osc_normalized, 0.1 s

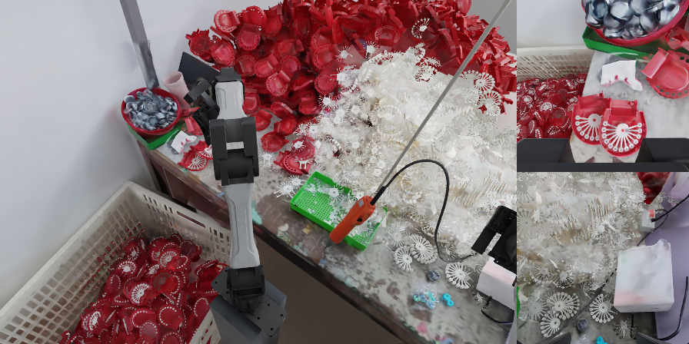R 340 -197 659, 72 2 -69, 3 -100 0, 74. L 280 579 546, -23 57 -79, 97 22 -13, 20. Camera -202 7 1302, 49 39 -78, 62 -78 0

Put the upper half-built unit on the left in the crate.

[0.000, 0.000, 0.000, 0.000, 0.000, 0.000, -1.00, 0.002, 0.001, 0.001, 0.003, -0.004, 0.000, 0.47]
